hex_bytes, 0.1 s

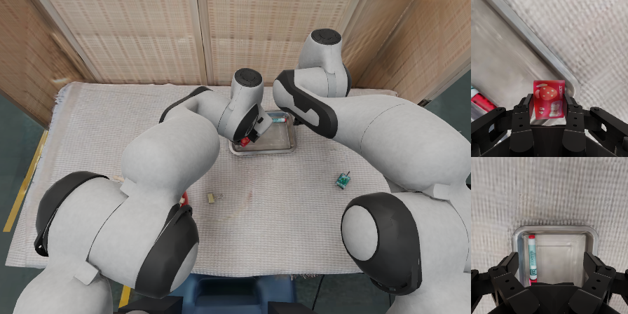R 218 756 483, 1 100 1, 7 0 -100, 81. L 37 821 417, -1 100 1, -65 0 -76, 37. Camera 889, 1 92 38, 100 -2 0

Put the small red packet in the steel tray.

8008008008008008000B48127EE82E7FD7FA7F1FFC
